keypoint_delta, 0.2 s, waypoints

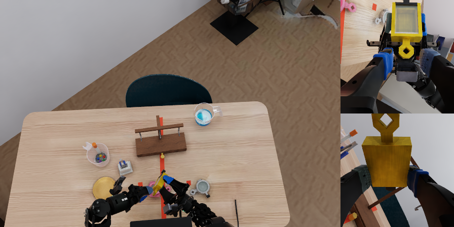R -40 1115 264, -73 -25 64, 49 -84 23, 46. L -94 1072 216, 75 55 37, 50 -84 23, 36. Camera 1299, -1 90 44, 100 1 0

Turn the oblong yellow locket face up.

R499501498521462510476539489 L500500500498504499502496501
